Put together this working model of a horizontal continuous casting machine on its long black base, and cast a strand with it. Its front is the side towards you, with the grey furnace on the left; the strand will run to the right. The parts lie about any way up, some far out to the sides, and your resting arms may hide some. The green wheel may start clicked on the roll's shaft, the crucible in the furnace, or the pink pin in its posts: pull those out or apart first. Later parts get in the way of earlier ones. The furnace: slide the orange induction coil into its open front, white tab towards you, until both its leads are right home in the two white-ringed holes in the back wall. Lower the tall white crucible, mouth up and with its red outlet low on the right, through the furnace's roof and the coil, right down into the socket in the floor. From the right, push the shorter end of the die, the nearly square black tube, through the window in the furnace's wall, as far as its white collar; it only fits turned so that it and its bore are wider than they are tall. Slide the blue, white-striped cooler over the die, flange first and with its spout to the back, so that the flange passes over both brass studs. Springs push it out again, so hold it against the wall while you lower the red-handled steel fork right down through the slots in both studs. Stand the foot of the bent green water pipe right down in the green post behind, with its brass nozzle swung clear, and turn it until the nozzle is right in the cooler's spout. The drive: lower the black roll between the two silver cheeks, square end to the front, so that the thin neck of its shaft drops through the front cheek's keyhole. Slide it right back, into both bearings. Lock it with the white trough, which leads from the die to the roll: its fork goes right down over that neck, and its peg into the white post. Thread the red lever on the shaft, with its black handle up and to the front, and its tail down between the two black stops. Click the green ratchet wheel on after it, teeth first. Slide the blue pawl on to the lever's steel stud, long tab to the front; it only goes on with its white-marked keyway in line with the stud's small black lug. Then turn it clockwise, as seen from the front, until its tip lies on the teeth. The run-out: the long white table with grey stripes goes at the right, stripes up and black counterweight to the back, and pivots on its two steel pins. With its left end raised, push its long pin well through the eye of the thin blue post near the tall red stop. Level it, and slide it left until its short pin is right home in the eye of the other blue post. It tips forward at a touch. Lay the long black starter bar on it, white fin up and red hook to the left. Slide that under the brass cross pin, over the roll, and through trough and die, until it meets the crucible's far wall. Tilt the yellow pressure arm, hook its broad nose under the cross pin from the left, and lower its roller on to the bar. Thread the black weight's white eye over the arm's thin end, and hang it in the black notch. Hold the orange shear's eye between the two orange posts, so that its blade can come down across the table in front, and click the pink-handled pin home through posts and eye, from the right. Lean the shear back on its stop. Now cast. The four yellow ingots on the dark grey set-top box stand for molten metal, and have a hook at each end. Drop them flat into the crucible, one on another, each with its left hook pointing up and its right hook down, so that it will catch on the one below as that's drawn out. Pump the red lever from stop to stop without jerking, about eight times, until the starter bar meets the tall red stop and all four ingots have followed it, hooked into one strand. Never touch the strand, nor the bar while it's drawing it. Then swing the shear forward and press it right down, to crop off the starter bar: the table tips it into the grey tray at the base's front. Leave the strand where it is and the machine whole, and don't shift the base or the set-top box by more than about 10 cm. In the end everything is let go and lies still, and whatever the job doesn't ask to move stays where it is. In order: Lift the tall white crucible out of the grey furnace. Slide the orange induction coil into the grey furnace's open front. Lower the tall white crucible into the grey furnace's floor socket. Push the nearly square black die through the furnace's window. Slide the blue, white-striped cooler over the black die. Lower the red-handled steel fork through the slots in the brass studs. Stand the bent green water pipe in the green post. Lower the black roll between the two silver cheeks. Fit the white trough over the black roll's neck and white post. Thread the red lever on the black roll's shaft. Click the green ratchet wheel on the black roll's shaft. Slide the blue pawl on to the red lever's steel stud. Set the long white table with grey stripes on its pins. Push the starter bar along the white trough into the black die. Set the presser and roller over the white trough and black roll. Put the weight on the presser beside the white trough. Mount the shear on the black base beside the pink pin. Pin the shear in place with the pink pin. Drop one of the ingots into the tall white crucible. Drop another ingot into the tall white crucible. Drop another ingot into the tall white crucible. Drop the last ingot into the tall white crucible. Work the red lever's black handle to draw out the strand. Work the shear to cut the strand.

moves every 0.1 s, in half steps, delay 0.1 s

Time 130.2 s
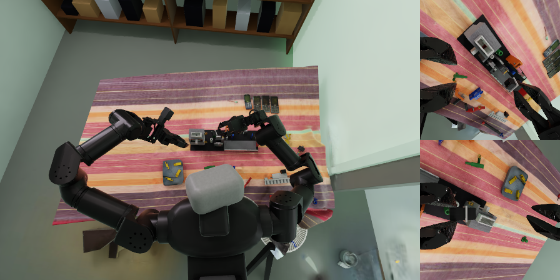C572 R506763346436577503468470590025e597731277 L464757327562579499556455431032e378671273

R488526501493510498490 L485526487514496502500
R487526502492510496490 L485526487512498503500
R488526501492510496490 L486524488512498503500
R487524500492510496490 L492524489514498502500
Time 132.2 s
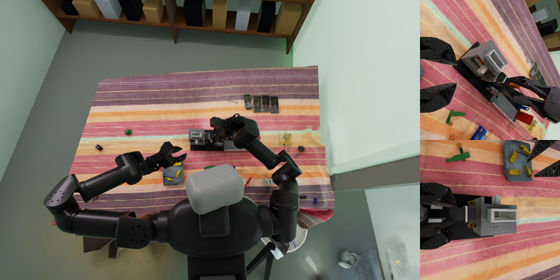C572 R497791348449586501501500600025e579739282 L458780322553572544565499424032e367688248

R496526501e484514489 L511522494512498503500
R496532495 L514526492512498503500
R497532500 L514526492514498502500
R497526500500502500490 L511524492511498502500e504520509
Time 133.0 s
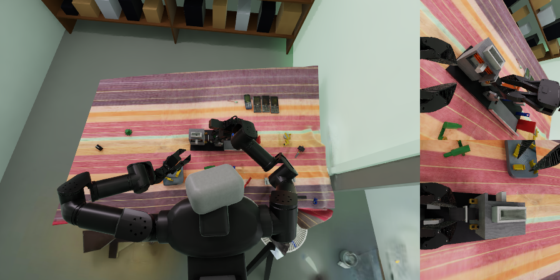C572 R496798348450586501502500600025e576741280 L463787323548563561568517429032e369694254

L511522494510500503500
L512522493507500502500
L513518500512498503500
L516522498512498503500
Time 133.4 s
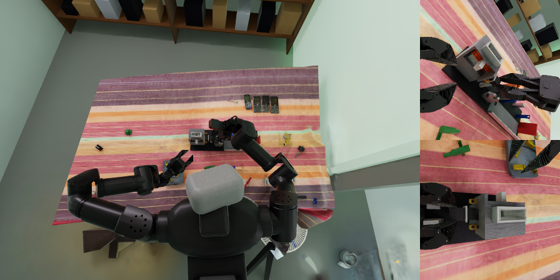C572 R496798348450586501502500600025e576741280 L466790323546558567569525432032e372698260

L514522495510498503500
L513518498508500501500
L512516499508500501500
L507512500507498502500
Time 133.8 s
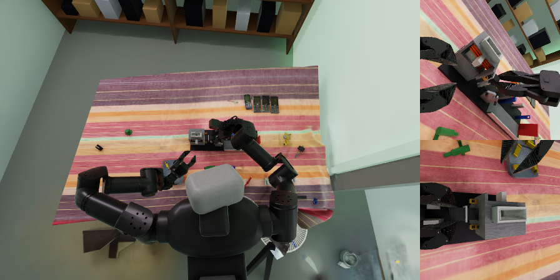C572 R496798348450586501502500600025e576741280 L469793323545553572569531435032e375703264

L509510498506498501500
L508508501507500502500
L507510500507500502500
L506510501506500501500
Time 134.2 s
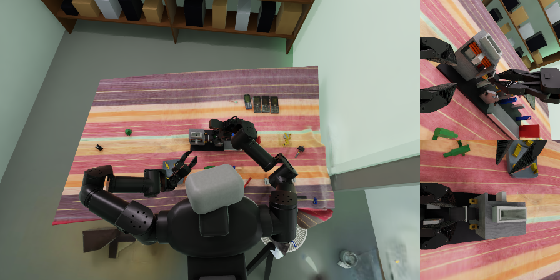C572 R496798348450586501502500600025e576741280 L470795323543550575569535437032e378706267

L507510500506500501500
L507508502507498502500
L508506501
L507506502506500501500
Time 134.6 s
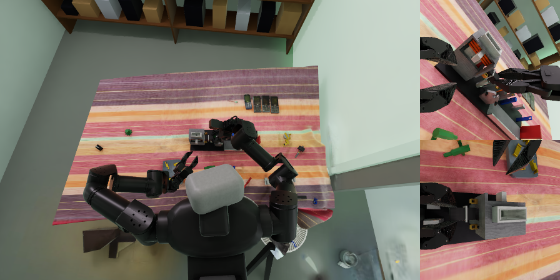C572 R496798348450586501502500600025e576741280 L472797323542548577570538439032e380709269

L504508502507500502500
L506510501506500501500
L508508501506500501500
L506506501506498501500
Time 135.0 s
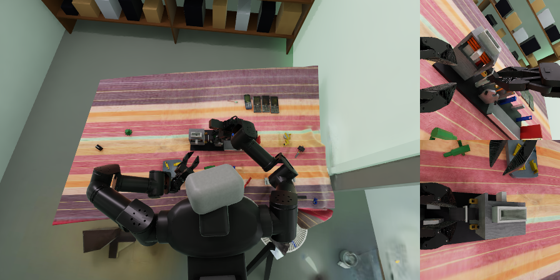C572 R496798348450586501502500600025e576741280 L473798323542545579569540440032e382711270

L507506500506498501500e508518497
L506506501
L501504502
hold
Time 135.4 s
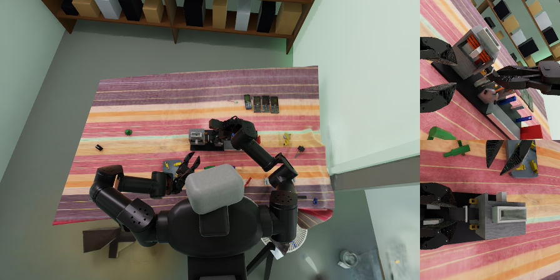C572 R496798348450586501502500600025e576741280 L474799323541543581570542442032e383714270

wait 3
R500498500
R502498499500500503490
R503496500
R497498500
R490498500
